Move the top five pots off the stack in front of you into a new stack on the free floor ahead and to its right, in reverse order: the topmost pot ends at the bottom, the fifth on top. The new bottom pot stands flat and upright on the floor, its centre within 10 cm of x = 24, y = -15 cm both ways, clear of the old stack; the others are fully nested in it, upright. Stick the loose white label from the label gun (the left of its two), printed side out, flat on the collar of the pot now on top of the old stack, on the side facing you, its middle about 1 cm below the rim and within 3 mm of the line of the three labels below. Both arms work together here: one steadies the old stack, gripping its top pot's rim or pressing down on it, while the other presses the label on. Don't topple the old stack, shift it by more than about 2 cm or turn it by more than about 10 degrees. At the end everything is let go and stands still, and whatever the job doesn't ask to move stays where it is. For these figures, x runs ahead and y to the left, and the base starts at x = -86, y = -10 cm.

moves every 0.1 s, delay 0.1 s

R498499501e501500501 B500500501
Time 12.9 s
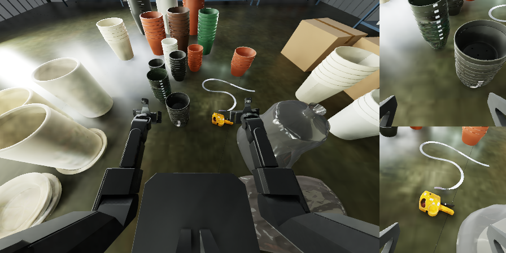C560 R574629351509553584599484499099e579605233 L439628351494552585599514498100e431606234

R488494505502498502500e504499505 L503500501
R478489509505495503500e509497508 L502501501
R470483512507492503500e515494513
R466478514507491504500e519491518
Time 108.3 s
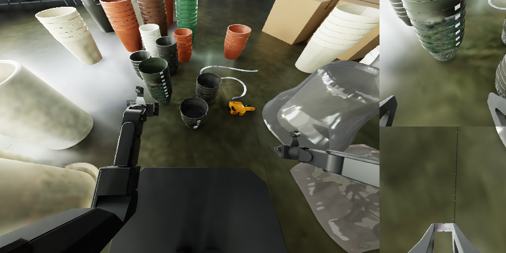C560 R623650296494588547599509494020e641541239 L440611350495552585599514498100e430605234

B484514486
B484514486
B484514486
B484513486
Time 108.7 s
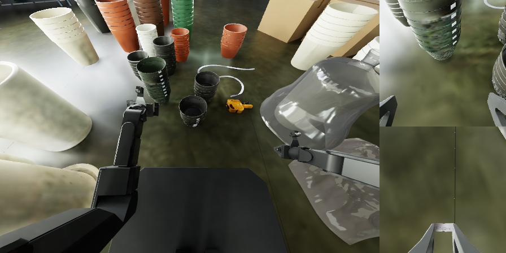C560 R625649300494588547599509495020e644540243 L442610351494552585599514499100e433604236

B484513486
B484513486
B488510490
B492507494
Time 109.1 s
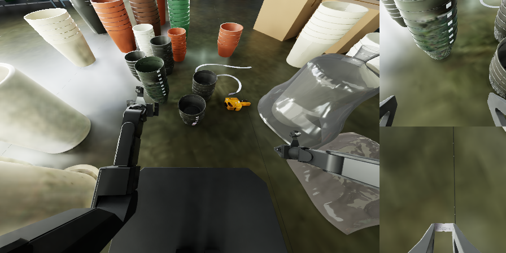C560 R622647301495588547599509494020e640538245 L439609355495552585599514498100e429603240

B495504497
hold
hold
hold
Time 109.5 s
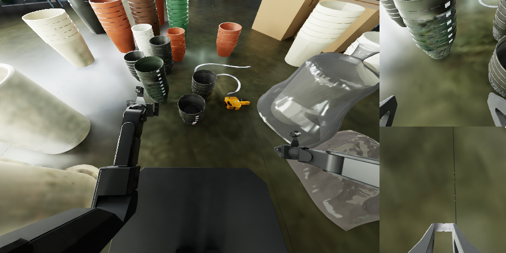C560 R627648298494588547599509494020e645539241 L444609351494552585599514498100e435603235

hold
R486500507503499500500 L504503504499500500460
R472500513505498500500 L509507508498500499460
R459501515505496502500 L510509512498500499467
R449502518505495504500 L515510512498500498488
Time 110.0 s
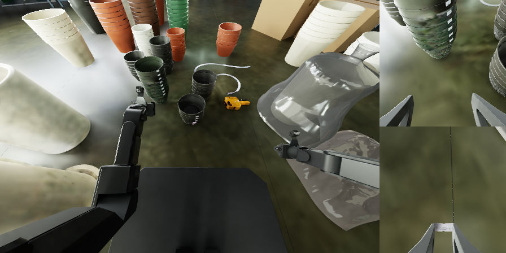C560 R625648299497587550600506495020e645540242 L444611352494553584599514499057e435603237

R451500520506495504500 L517511511498500498500
R457499519506495503500 L516511511498500499500
R459499517505496502500 L516511512497500499500
R457498518506496502500 L516510512497500498500
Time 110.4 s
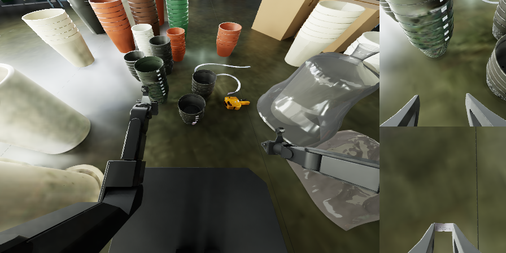C560 R610648306493583556600508501020e642547245 L448614356494556583599512499050e438603241

R455499518506495502500 L516510512498501498500
R455500516505496502500 L515510512498501499500
R456500516505496502500 L515511511497500499500
R456500515505495502500 L516510512
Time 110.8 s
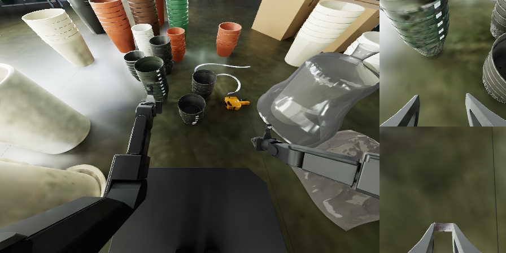C560 R594648314491578562600507506020e637554250 L452618360495559581600510499050e442603246

R457499516505495502500 L517510512498501498500
R457499516505496502500 L516511511497501498500
R458499516505496502500 L516510511497500499500
R457500516505495502500 L517510512497500499500
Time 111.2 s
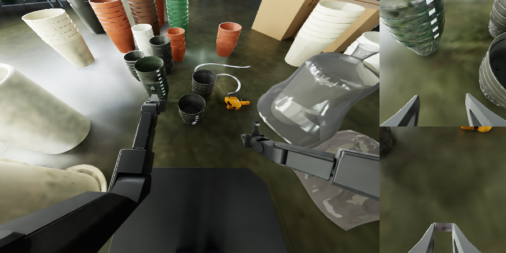C560 R582648320487574567599507511020e632560254 L456622364495561579600508499050e444602250

R461501516505496501500 L518510512498501498500
R464502516505497500500 L516510511498501498500
R465502516505497500500 L516511510497500499500
R464502517505496500500 L518511511497500499500
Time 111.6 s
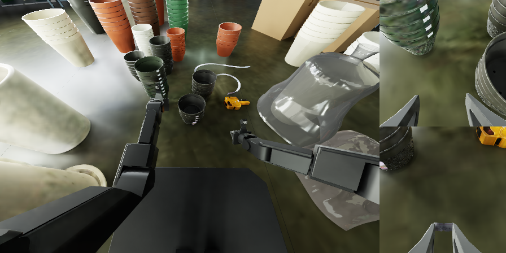C560 R567647326483568571598507517020e625567260 L459625368496563578600507500050e447601255

R465502517505496500500 L519509512498501499500e504494516
R466502517505497500500 L517509511498501498500e502493516
R465502517505497500500 L515511511497502499500
R465503517505497500500 L511511510497500499500
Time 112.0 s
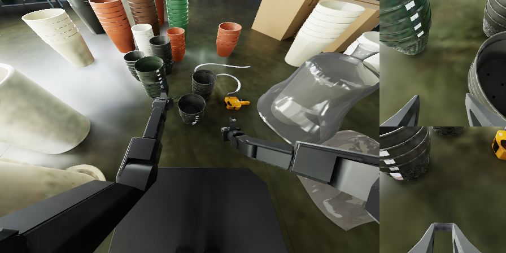C560 R554647332479563575597507522020e616572266 L465629372497565576600505500050e450599260

R465502517506497499500 L516510511497500498500
R466502517505497499500 L520510511497501498500
R465503516504497499500 L519510511497501498500
R466501518506497499500 L517510510497500498500
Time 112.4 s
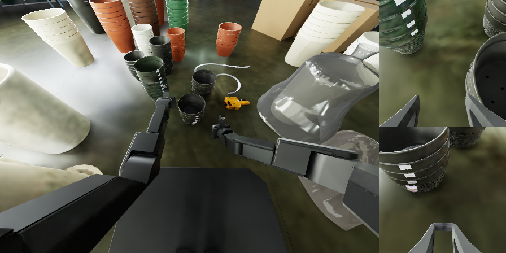C560 R540648338476557578596505527020e606577271 L468632376497567574600504500050e452597265

R465502517506497500500 L517511509497500498500
R469503515504497499500 L518510509498501497500e503490517
R480503511502498499500 L513507506498501498500e499492513
R484501510503499499500 L507506505
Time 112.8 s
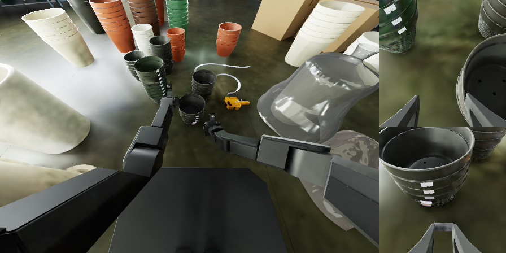C560 R528648344473552581595503530020e596580276 L474636380500569572600500500050e454594271

R486502510503499499500 L505505505499500500500
R482501509502498499500 L505505505
R483499508502498499500 L505503505499500499500
R487499507502499499500 L507502504
